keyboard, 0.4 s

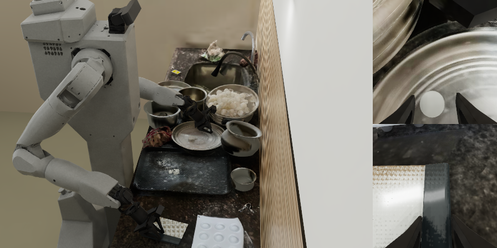R -102 1280 1114, 68 71 -21, -30 0 -95, 33. L 124 1281 1824, 63 77 0, 2 -1 -100, 45. Camera 1299, 0 56 83, 100 0 0

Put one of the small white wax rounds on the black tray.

R> x6 L> d1 r1 x5
